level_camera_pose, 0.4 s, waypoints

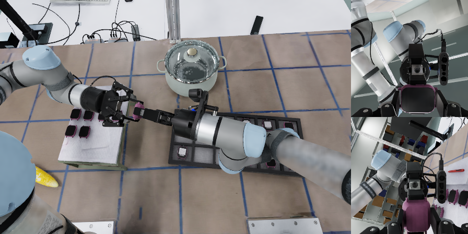R -122 488 237, -93 14 34, 25 92 31, 38. L -136 490 241, 93 -14 -34, 27 -37 89, 51. Camera 813, -5 91 41, 100 5 0
R469622309407514534525592531038 L466622310593486466527463589051

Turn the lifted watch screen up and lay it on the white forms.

R470622309407514534525592531049 L465623311593486466527463589019
